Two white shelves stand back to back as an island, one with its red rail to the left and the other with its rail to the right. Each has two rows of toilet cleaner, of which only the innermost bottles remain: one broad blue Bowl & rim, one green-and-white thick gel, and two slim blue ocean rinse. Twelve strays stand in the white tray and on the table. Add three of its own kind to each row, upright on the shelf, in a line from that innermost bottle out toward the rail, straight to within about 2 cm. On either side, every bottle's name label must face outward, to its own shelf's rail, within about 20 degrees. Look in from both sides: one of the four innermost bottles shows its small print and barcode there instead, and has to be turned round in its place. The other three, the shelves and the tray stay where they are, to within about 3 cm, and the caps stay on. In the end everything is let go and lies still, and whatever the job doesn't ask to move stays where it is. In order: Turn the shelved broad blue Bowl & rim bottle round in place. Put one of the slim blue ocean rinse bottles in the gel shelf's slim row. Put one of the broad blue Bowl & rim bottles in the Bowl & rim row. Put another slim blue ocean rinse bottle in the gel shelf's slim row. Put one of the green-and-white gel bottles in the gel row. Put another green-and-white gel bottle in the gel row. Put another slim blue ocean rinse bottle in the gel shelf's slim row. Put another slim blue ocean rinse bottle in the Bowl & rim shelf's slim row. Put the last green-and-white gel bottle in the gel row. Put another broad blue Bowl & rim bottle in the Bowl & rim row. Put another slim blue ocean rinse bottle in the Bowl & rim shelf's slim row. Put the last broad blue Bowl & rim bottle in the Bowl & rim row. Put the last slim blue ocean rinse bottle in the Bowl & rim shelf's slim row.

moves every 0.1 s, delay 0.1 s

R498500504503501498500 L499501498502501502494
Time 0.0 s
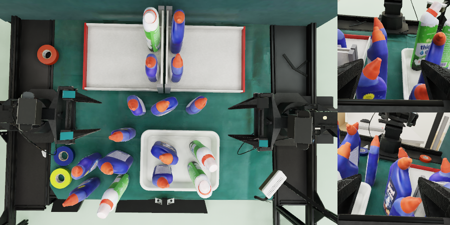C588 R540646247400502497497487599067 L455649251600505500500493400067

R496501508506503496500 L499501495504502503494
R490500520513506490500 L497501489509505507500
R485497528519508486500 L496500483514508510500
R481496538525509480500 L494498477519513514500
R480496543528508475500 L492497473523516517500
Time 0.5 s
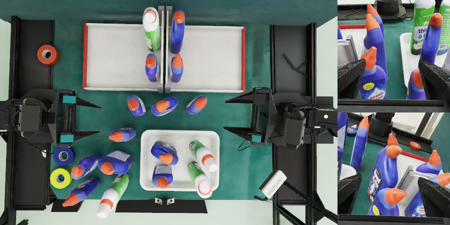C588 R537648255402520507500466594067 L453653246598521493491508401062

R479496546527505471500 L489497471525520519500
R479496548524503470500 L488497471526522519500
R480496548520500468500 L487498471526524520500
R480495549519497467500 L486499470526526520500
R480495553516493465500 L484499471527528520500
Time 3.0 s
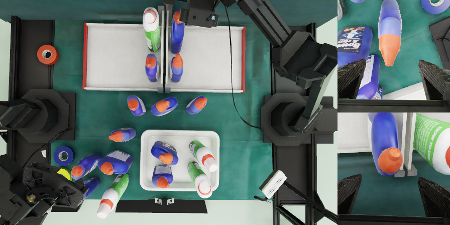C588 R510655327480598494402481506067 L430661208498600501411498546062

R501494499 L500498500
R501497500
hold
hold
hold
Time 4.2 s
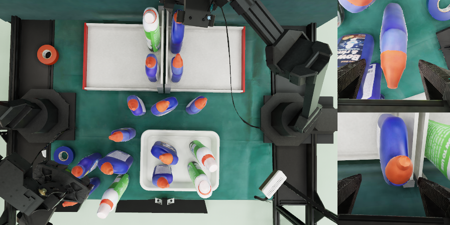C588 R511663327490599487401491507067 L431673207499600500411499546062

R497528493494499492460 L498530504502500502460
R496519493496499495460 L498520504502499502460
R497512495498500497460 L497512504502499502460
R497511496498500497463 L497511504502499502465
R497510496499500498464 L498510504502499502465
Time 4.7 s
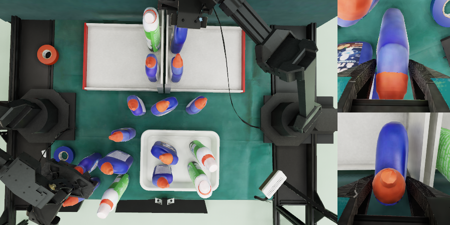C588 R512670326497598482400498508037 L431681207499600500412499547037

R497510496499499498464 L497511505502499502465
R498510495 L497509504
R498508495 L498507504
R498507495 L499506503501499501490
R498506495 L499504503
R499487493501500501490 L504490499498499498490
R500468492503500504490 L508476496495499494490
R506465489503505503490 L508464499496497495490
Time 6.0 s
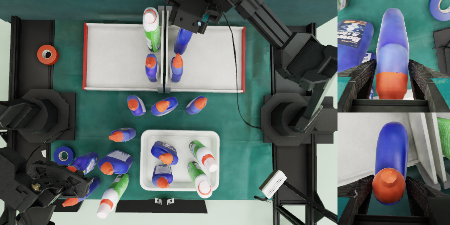C588 R517660319492598484413501550037 L432663214501600498401502517037

R507484490498548502490 L512497557500440502490
R506487492499549503490 L515497557500439502490
R504490494499549503490 L518499556500439502490
R503490494499548503490 L519500556500439502490
R501491495500548503490 L522499555500439501490
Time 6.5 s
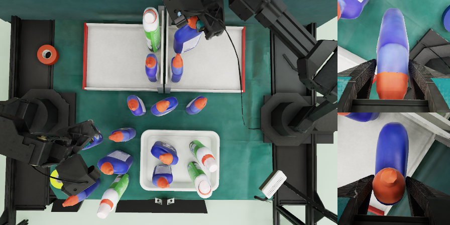C588 R520658317483598491476504597037 L439662238500600500429500430037

R499492495501548503490 L523499554500439501490
R494494495501547503490 L524499554500439501490
R492495495501546502490 L525499554500439500490
R488496498502546502490 L526500554500439500490
R486496501503547503490 L527499553500440500490
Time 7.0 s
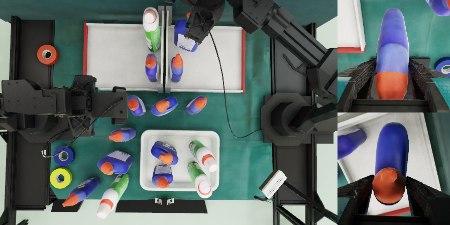C588 R519658316482598504546505588037 L448661258499600500508500400037

R485498503503547503490 L527500553500440500490
R484502504503546503490 L526502553500440500490
R484508508503544502490 L528507553501440499490
R484512511502542501490 L530512552501441499490
R487514512501534501490 L529519545501450499490
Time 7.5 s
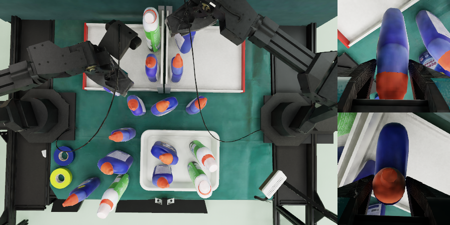C588 R514661318491598517597505524037 L462664281498600499591502458037

R490515512501526501490 L527524538501458499490
R496514507500516500490 L516521525501472500490
R500513501499509499490 L506514515501484501490
R500507501500504499490 L501505508501492501490
R500505500 L500500506501496500490
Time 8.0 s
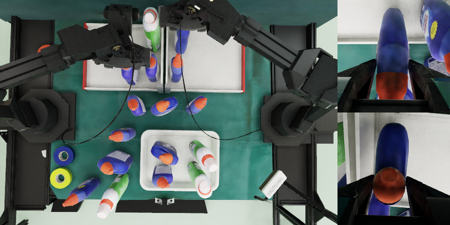C588 R513667319496599516600504498037 L468672290496600498600504497037

R500503501 L499497506
L499497506
L499497505
L498498506
R499503501 L498498505
L499498504
L500498502
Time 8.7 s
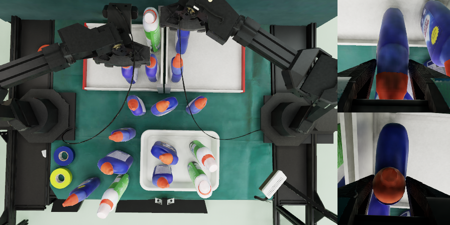C588 R513667320497599517600503498037 L468672291496600499600504499037

hold
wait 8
R501501499 L500505501
R502504498 L501511503
R502504497 L500514502499500501490
R502502497 L498518502499500503490
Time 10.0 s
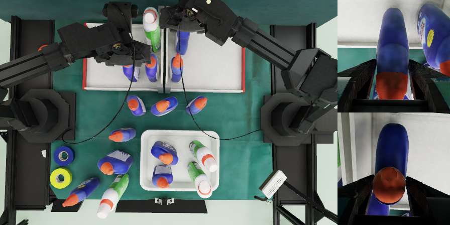C588 R513669319498599517600503498037 L469672292499600500600501499037

R501502498 L497519499498501504490
R501502498 L496517499498501504490
R501501499499500501516 L496513498498501503514
R501501499499500501516 L496511498498501503514
R501501500499500501513 L497508498498501503512
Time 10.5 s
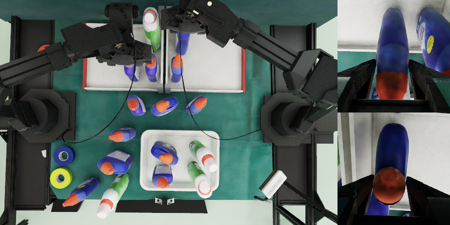C588 R513670319497598517600504498043 L469675293498600500600502500042

R501499499 L497507498498501503500
R500493498 L498502498499501502500
R501488498 L499498499
R500474497 L499488499
R500463496 L499481498
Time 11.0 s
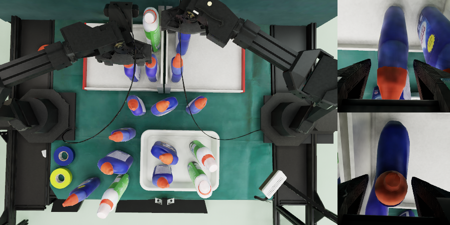C588 R514668318498599516600503498051 L469673293497600500600503500050

R502450488 L499468498
R503442480500497503500 L498458499
R505446459498491504512 L498451494500500499512
R506455442497485504512 L498446490500498498512
R502471427497478502506 L499457480499496498507
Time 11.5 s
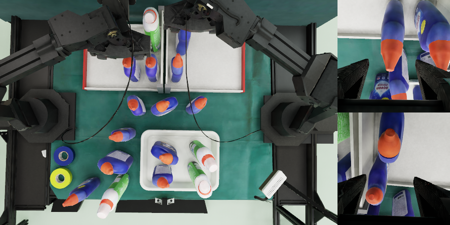C588 R515649309495599514600505503059 L469656293498600500600502501057

R498487419497473499500 L501469472498494498500
R493500416498469497500 L504493459496492499500
R490506416500468497500 L505509451495489500500
R488510418501468497500 L504528446494488502500
R487512419501468498500 L503539444493488503500
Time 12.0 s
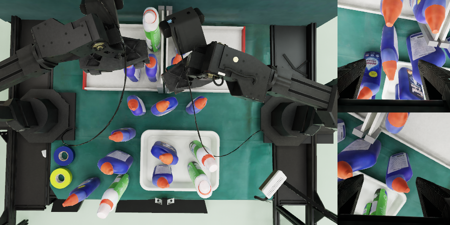C588 R512644270490599509587504549062 L471648278502600496598499521061

R486513420501469499500 L502539451493490503500
R486513421501469499500 L500535458494492503500
R486516422502471500500 L499527471496494503500
R484521423502472500500 L497520479497497503500
R484520434503477500500 L497514487498499503500
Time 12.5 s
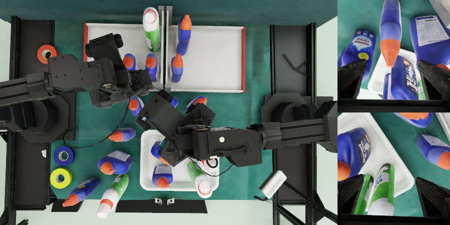C588 R507649238487599506559503580062 L472658264502600491594501534061

R485520445503482500500 L496510491498501503500
R488516463503488500500 L496510493499501503500
R490511477502492501500 L496509495499501503500
R493507490501496500500 L496509494499502503500
R495503496 L496508494499502503500
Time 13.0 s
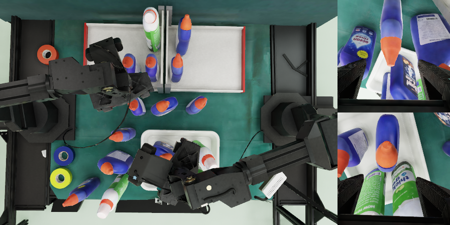C588 R503655219485599507539500592062 L472660262502599490593501536061

R496503499 L497507495
R496502499 L498505497
R496502499 L499503499
R497502499
R498502499
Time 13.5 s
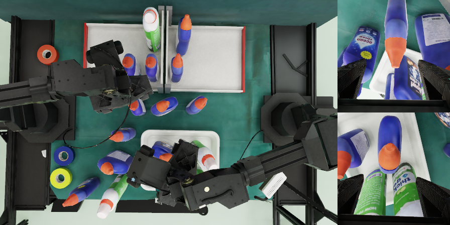C588 R503655219485599507539500592062 L471661261500599489594503535061

hold
hold
hold
hold
R498514501 L501513500500500502500
R496528502501500499500 L502525499
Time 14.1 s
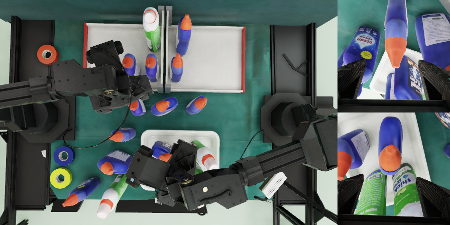C588 R502656219484599507539500592062 L471662261500599489594504535061

R495545503501499498500 L503541498500500502500
R494556506501499497500 L503550497500500502500
R495551507 L502546497
R496542507 L501537498
R499527506500501499460 L501523499500500500460
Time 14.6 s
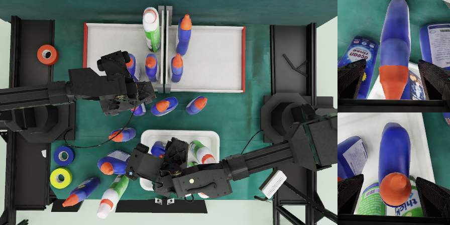C588 R499673219486599507537499593062 L472678260498599489594506535061

R501516506500501499460 L501513500500500500460
R502509505500501499460 L500506501500500500460
R502507505500501499460 L500504500500500501463
R503507504501501498460 L499504501500500501464
R503507504500501498460 L500504501500500501464
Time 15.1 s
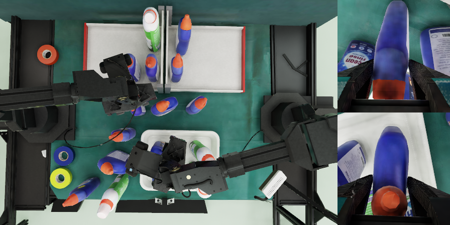C588 R498677219485599507537499593040 L472682259498599489594505534038

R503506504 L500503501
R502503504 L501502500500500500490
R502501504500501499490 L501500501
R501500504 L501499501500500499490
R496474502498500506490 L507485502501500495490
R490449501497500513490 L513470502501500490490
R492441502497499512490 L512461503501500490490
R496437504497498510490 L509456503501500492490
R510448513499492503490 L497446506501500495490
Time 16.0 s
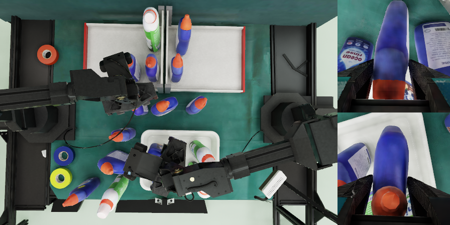C588 R497668219480598505535503594040 L474678260502599490594502534038

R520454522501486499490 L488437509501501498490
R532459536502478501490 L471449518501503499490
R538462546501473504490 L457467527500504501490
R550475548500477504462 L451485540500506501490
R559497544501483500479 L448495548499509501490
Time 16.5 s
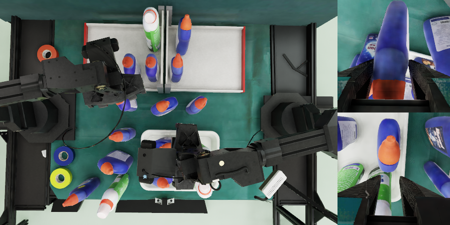C588 R510652232478598500499500600001 L462662266498599489597505524038

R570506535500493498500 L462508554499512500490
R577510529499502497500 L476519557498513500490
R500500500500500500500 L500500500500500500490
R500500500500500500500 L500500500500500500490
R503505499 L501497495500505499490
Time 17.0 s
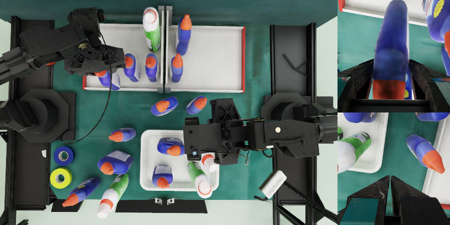C588 R526651241478598499492499600000 L453666279494599487599507511038

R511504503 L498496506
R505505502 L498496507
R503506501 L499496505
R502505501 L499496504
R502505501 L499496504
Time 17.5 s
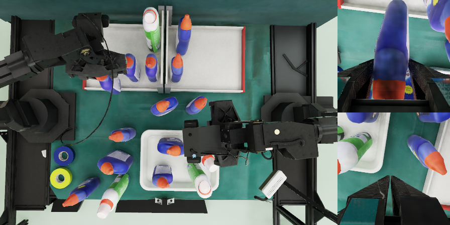C588 R528651241478598499492499600000 L452666280494599487599507508038

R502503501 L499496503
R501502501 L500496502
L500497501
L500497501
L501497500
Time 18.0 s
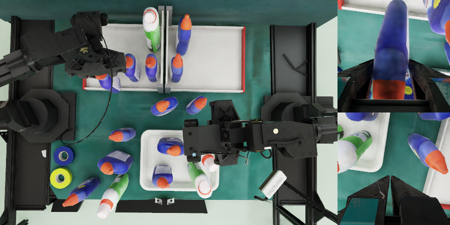C588 R529652241479598499492500600000 L452666280495599487599506509038

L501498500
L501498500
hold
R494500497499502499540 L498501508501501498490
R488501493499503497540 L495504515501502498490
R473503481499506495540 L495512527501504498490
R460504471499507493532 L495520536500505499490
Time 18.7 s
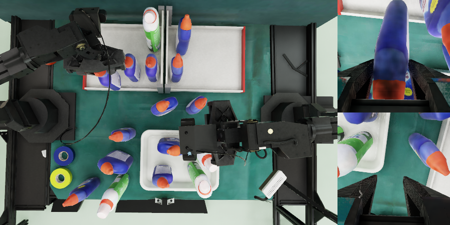C588 R526653241481598499496501600037 L452666284498599488600503506038

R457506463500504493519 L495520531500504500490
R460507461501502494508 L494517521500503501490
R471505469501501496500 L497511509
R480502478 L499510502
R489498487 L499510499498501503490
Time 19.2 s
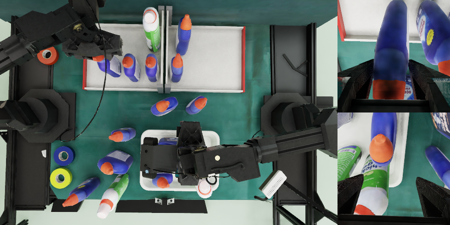C588 R510657227492600499503501600062 L450669294501600491600499502038

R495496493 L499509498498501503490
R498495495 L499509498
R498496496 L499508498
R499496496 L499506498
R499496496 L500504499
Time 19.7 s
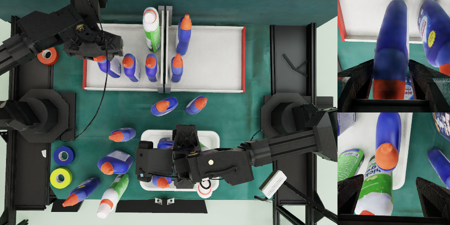C588 R509657227492600500504501600062 L450670294499599489600501501038

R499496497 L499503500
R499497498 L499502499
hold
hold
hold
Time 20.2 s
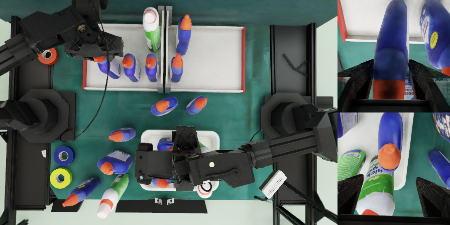C588 R509656226491600500503501600062 L450671294498599489600502501038

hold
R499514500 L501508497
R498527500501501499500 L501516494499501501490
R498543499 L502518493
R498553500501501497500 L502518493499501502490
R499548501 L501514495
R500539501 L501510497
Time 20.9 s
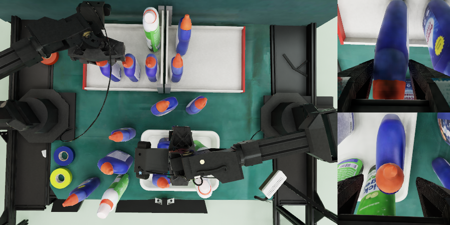C588 R507669226491600500504500600062 L450677292497599488600503500038

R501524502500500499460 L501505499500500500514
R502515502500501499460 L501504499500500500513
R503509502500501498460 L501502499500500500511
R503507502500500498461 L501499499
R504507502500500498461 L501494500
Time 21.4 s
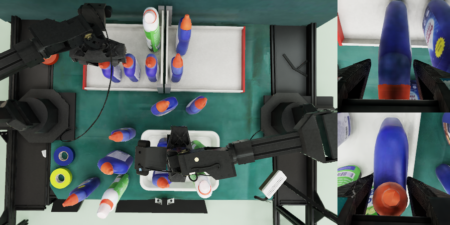C588 R506676225491600500505500600039 L450678292497599488600503500050

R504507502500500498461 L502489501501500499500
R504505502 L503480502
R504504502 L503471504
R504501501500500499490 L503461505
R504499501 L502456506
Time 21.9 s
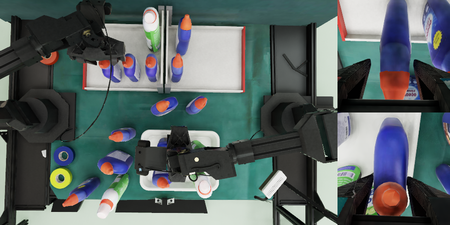C588 R506676225491600500505500600039 L450673292496599487600504499050

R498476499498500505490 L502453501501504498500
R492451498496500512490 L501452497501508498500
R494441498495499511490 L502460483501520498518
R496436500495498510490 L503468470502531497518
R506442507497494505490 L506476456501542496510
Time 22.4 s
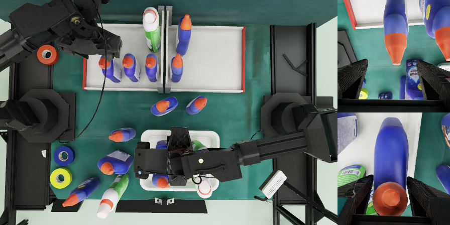C588 R505668224487599498504503600039 L450657290494599487598503483061

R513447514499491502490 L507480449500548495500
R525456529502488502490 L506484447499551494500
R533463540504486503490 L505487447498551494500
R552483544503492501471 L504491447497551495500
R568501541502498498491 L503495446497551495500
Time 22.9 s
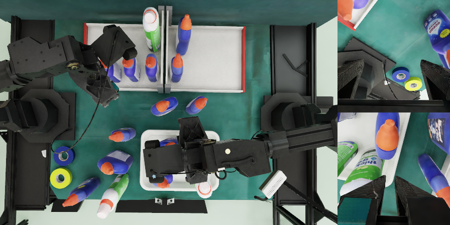C588 R514652233486599497486501599005 L453650268494599490558495419067

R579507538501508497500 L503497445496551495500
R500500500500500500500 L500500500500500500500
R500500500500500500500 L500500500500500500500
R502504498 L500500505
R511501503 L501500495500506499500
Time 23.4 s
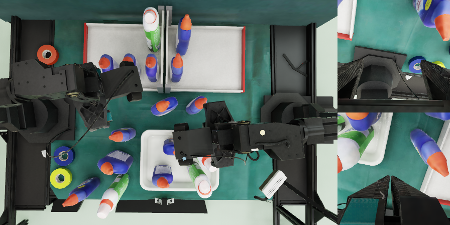C588 R528652240488599498487500599000 L454649258493599489524491403067

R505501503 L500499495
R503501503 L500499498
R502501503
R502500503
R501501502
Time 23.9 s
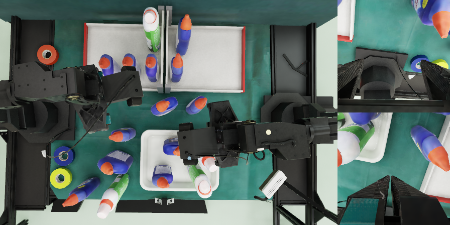C588 R530652240488599498487500599000 L454649257493599490521491403067

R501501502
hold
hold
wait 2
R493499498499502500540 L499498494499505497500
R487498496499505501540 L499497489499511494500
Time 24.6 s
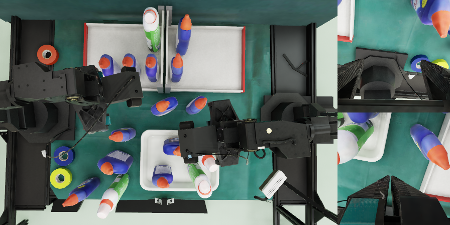C588 R530652241488599498488501599010 L454649257494599489518491402067

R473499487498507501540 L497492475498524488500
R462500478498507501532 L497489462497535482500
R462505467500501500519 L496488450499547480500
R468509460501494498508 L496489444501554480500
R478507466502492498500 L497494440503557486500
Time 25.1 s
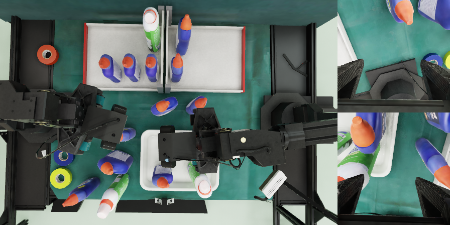C588 R519654235489599497495502600062 L453645243511598486466490406067

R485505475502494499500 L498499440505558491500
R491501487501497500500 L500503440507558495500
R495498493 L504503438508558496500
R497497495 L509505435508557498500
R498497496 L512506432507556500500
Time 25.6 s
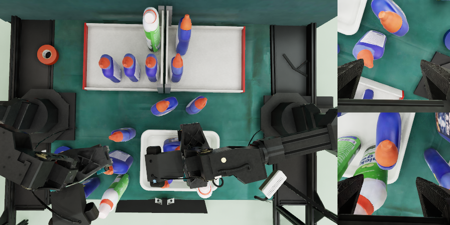C588 R514656227491600498488501599062 L452644213507598484401505484067

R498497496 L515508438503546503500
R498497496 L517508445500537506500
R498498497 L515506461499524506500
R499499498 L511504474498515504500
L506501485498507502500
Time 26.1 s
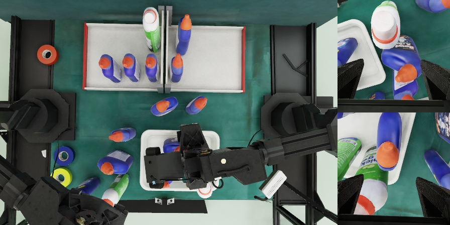C588 R514655227491600498488501599062 L457648192493599485407499538067

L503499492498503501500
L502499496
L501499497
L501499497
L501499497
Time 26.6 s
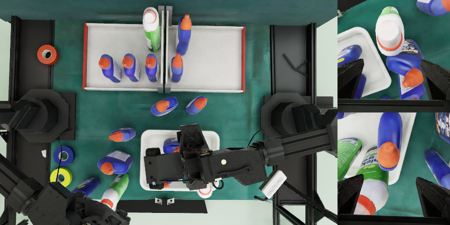C588 R514655227490600498488501599062 L458648191492598484409499540067

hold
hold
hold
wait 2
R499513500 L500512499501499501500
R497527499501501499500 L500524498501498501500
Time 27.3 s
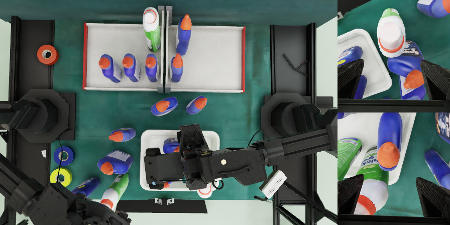C588 R513656227490599498488501599062 L458648190492598483409499540067

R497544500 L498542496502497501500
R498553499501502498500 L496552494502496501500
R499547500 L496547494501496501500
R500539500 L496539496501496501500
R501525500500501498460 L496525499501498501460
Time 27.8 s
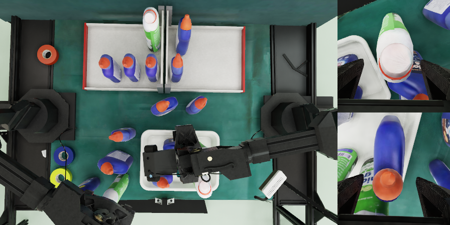C588 R511672226490600499490500600062 L458664188492598484407498536067

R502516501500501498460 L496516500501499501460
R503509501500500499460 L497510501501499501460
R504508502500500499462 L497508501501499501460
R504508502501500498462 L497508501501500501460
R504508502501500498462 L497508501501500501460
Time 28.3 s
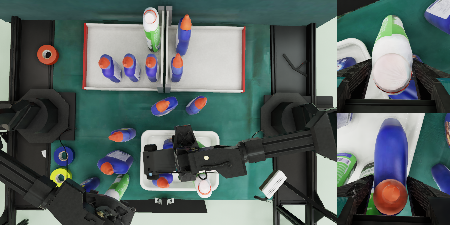C588 R510675226490599499491500600039 L458667187492598483406498535046

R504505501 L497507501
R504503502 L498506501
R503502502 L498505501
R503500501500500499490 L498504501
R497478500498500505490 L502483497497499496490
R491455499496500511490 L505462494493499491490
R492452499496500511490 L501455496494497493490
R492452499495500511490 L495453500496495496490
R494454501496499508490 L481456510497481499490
